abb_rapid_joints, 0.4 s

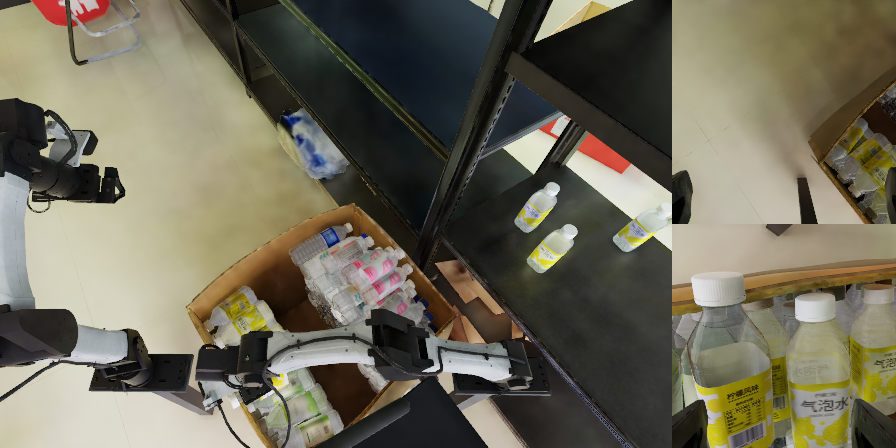R joints 92 154 138 -59 8 -30, 2 170 -15, 12 25 -96, 84 49 23, 70. L joints 13 78 99 -85 5 12, 274 446 304, 46 1 -89, 0 -100 -2, 98. Camera -194 -25 914, 54 0 -84, 1 -100 1
T_ROB_R: MoveAbsJ [92.2,154.4,137.7,-59.1,7.6,-30.4], vmax, fine, tool0;
T_ROB_R: g_MoveTo 69.8;
T_ROB_L: MoveAbsJ [12.9,77.6,99.2,-84.9,5.1,12.1], vmax, fine, tool0;
T_ROB_L: g_MoveTo 98.2;

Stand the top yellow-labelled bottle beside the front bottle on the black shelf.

T_ROB_R: MoveAbsJ [92.1,155.9,136.7,-58.4,3.9,-30.2], vmax, fine, tool0;
T_ROB_R: g_MoveTo 69.6;
